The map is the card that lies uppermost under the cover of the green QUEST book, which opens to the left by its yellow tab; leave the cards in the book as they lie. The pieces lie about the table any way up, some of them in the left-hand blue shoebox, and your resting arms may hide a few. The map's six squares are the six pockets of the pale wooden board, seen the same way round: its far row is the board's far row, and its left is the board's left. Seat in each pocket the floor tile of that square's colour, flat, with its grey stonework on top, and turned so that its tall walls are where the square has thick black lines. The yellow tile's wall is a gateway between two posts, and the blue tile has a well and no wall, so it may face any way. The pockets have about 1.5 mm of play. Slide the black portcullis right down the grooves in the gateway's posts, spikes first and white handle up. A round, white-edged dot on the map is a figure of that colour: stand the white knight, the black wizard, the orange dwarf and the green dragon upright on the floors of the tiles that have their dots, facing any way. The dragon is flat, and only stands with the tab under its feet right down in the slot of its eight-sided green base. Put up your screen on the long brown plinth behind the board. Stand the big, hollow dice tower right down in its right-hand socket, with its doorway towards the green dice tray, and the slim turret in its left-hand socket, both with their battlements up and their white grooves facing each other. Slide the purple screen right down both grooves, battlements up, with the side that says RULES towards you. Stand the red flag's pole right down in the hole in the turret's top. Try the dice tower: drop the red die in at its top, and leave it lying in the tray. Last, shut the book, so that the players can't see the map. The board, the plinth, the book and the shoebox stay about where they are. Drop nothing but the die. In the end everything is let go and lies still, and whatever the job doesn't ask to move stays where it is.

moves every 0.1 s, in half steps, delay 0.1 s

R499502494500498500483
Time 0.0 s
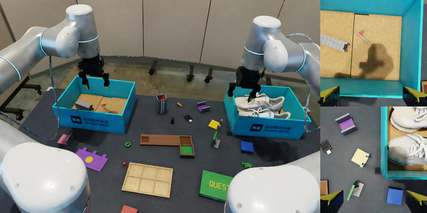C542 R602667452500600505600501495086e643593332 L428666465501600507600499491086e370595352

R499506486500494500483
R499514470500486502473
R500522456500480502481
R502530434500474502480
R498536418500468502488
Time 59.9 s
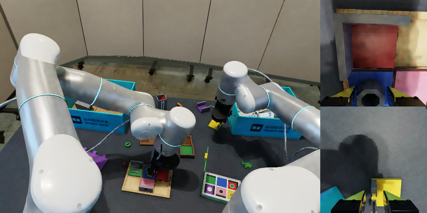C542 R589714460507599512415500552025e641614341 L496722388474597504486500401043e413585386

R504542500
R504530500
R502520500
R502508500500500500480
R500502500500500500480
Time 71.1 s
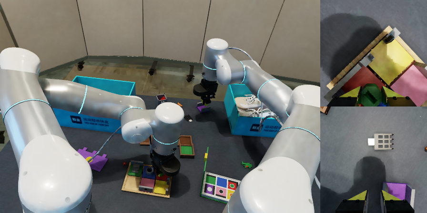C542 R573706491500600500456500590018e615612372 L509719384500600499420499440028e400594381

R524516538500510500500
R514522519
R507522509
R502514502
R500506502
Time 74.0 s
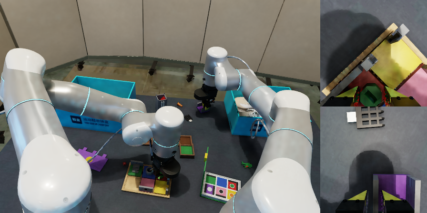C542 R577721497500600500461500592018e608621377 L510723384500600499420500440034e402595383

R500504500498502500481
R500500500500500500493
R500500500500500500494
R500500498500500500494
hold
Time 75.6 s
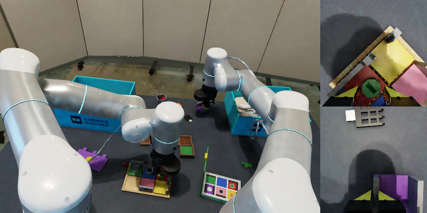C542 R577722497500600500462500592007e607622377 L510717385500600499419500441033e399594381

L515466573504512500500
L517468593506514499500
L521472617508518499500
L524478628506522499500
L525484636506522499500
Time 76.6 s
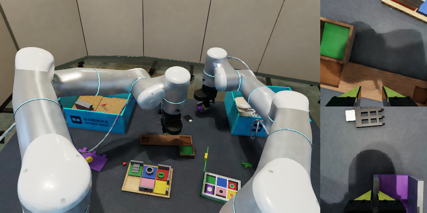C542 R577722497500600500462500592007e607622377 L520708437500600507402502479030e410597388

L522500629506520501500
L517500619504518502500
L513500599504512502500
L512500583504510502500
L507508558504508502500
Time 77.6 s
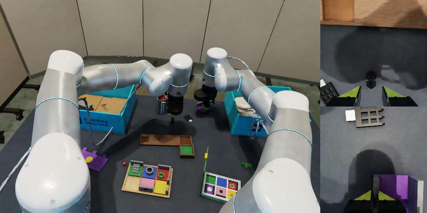C542 R577722497500600500462500592007e607621377 L526710471500599513400501499030e426602395

R500492500 L484468496500496500500
R500484500 L473452494500492498500
R495468494 L463428493500490496500
R489456489500496500494 L455416488500486498500
R473454470500490502494 L449394487502484496500
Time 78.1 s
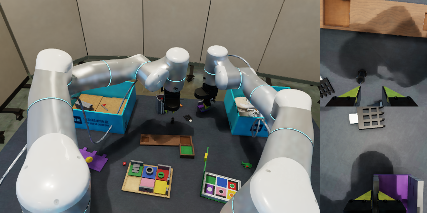C542 R578718496501600500462500592007e609619376 L519701469499599511400500492030e419599392

R456458454500488502494 L446382483502484496500
R441456431500482500494 L444382485502482496500
R428450418500478500494 L446392485502484496500
R412450402500474502494 L444408483500484496500
R405454390500472502494 L436418482500480496500
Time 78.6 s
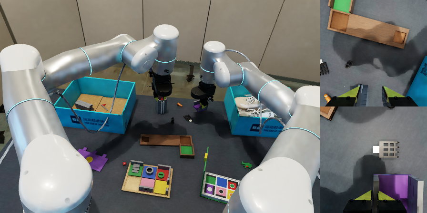C542 R567706482501600500451500587007e618610369 L505676464500600510403502476030e404593383

R405466382500470500494 L428434481502478496500
R402476381500468500494 L422444477502476496500
R402488377498468500494 L411464472498474498500
R406496378498470500494 L407474473498474498500
R408500378500470500494 L395486470498468498500
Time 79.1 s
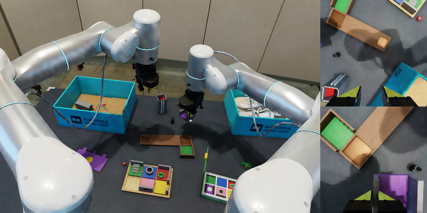C542 R546700455501600500432500574007e626604360 L486663459500600509411504455030e389588371

R408500378500470502494 L382494465498464496500
R406500376500470502494 L370500460498462498500
R408500378500470500494 L365502456498460498500
R408500378500470500494 L367502456496462498500
R408500378500470500494 L367502456496462498500
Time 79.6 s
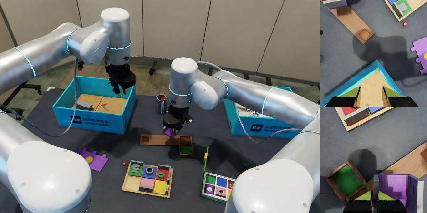C542 R525700427500600500417500556007e628602358 L457662450501600507431505428030e373588353

R408500378500470500494 L368502458498460498500
R408502378500470500494 L368502458498460498500
R410506378500470500494 L367504456496460498500
R410510378500470500494 L367506456496458498500
R415514385500470500494 L370510458496460498500
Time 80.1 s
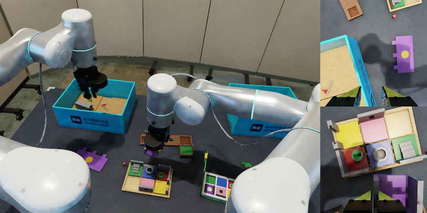C542 R503701398500600500406500535007e622602364 L425662440500600504461504408030e362588330

R421516391498472500494 L370514458496460498500
R437516409498478500494 L382516465498464500500
R449516424500482500494 L393516468498468500500
R465518449500488500494 L417516474498474500500
R476522462500490500494 L432514478498478500500
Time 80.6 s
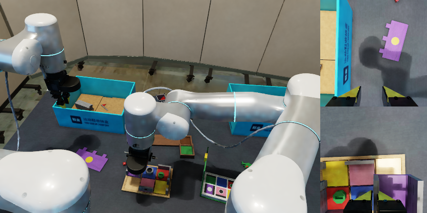C542 R487704377500600500402500517007e611603374 L398665432501600501491501400030e358590314

R490524483 L454508484498486500500
R497526490 L469506489498492500500
R500516498 L484502496
R502508500 L492502499
hold
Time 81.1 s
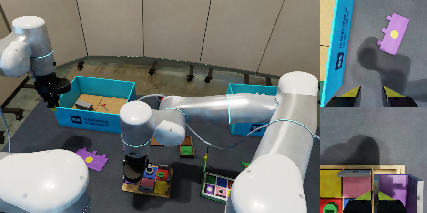C542 R485708373500600500401500514007e607604377 L390667429501600500500500400030e357591309

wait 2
R500508502
R500514502
R502530500
R502542500
R506542499
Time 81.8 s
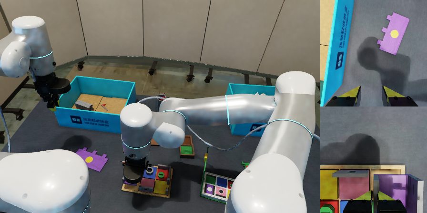C542 R484712373499600501401499514007e605604377 L389667429500600500500500400030e357591309

R506536499
R502528500
R502522500
R502516502
R502514502
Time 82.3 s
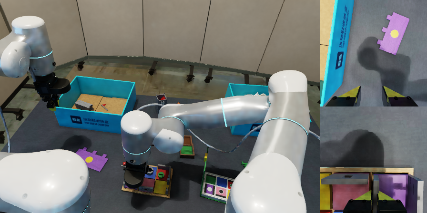C542 R485719373500600500401500514007e602604379 L389667429500600500500500400030e357591309

R502508500
R502504500
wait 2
R502502500500500500514 L508498501
R502502500500500500509 L516496504500498500500
R502494500500500500506 L537494511500494500500
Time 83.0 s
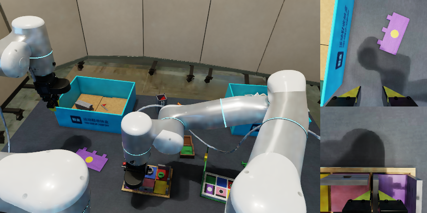C542 R485720373500600500401500514012e602604379 L389667429500600500501500400030e357590310

R500484500 L556490517500494500500
R502466498500498500500 L579484525498494502500
R501452494498496500500 L593482529498490502500
R513454485498488498516 L616482539498488502500
R524462478500480496516 L628482540498486502500
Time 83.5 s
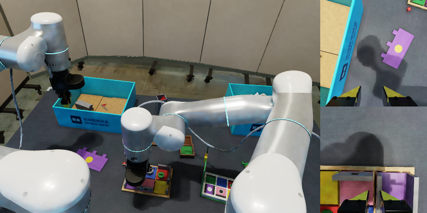C542 R487715373501600500401501511019e606603377 L405665434500600499512499401030e360588320

R545468462497470494515 L637486543498486504500
R556466451495464492507 L637488545498486504500
R575470439493456491500 L639492545498486502500
R584472430491448489500 L639496545498486502500
R593482425489446489500 L637498543498484504500
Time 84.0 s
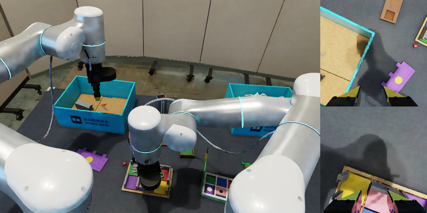C542 R501708363510599497403509477036e616600369 L437662444497600497530498405030e370583345

R591486425487446489500 L637498543498484504500
R597492423487446487500 L637498543498486502500
R597496423485446487500 L637498543498484502500
R597502421483446490500 L632498542498484502500
R597506421481446490500 L630500540498484502500
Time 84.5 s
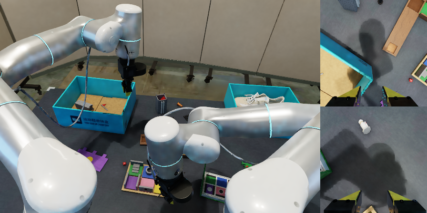C542 R525706346523597494430512430036e629592354 L468662454495600495546498411030e389581368

R593514423481452488500 L618508537498486502500
R586518430481456490500 L610514536498488502500
R571520441483464492500 L599528531498488502500
R560518450485474493500 L593538527500488502500
R541520464489480495500 L585554524500488502500
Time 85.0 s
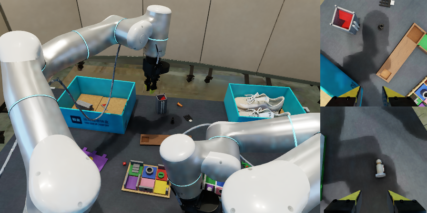C542 R545710331534594491465504406036e636585340 L495666462494600493558498418030e410583384

R530522473494488497500 L578566523498490502500
R515522485496494498500 L570584522498490504500
R509520489 L568594520498490504500
R502512498 L566606516498492504500
R500504498 L566614518498490504500
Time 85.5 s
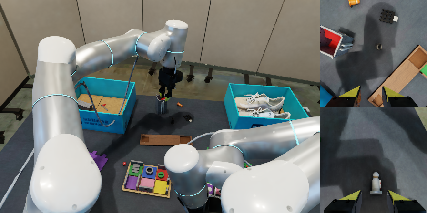C542 R551715326537592490473500404036e636584339 L513684469493599493565500424030e428591393

L560608515496490504500
L553596513498492502500
L537576513500494502500
Re494490503 L523566508498496502500
Re494488503 L510546503
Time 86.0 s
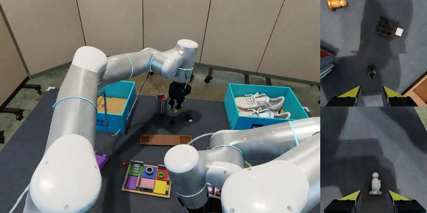C542 R551715326536593490473500404036e636584339 L526706472492599492570499429030e445600398

L500532500
L498516498
L500508498
L504504498
L504502498
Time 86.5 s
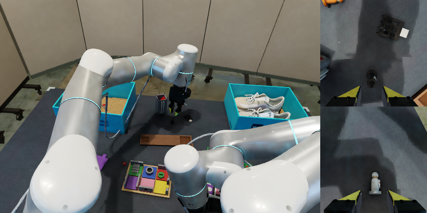C542 R551715326536593490473500404036e635583340 L526711473492599491571500429030e449601398

L504502498
L504502498
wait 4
L500506500
L500514500
L496532498
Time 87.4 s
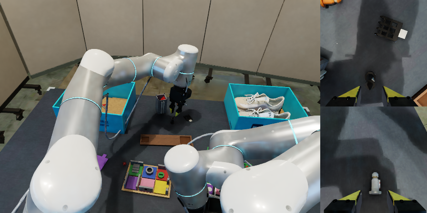C542 R551715326536593490473500404036e635583340 L527712472492599491571499429030e450602399

L494546499
L490550497
L490548497
L492536497
L492526499
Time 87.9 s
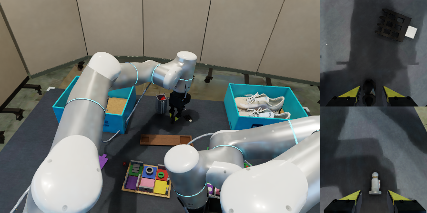C542 R551715326536593490473500404036e635583340 L527721472492599491571499429030e453603399

L494512499500500502478
L496504500502498502478
L498500500500498502489
L498500498500500502493
L498500500500500500493
